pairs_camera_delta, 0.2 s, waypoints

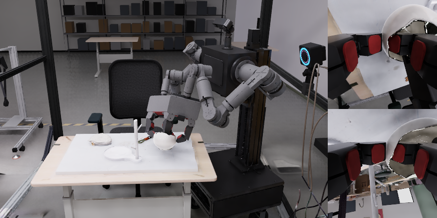R -56 184 1883, -18 92 -36, 88 -1 -48, 2. L 70 192 1842, -20 89 40, -95 -28 14, 2. Camera 912, 0 -94 -34

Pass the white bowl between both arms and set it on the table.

R: position x=+0 y=-1 z=+0 rotation rx=+0.8 ry=-0.5 rz=+0.1 grip=+41 | L: position x=+0 y=+0 z=+0 rotation rx=+0.2 ry=+0.2 rz=+0.3 grip=-2
